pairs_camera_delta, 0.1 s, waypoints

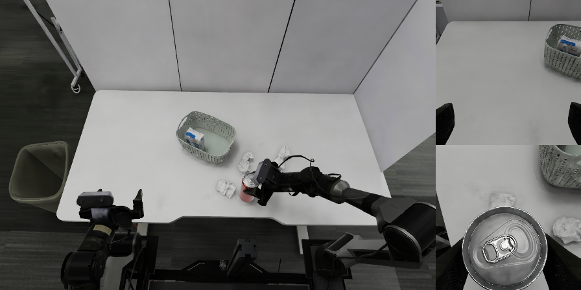R 108 125 863, -66 13 74, 36 -81 47, 57. L -263 133 709, 0 -47 88, 100 1 1, 100. Camera 931, 1 -50 -87

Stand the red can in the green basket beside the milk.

R: position x=-3 y=-33 z=-48 rotation rx=-0.2 ry=-0.3 rz=-0.2 grip=-41 | L: position x=+0 y=+0 z=+0
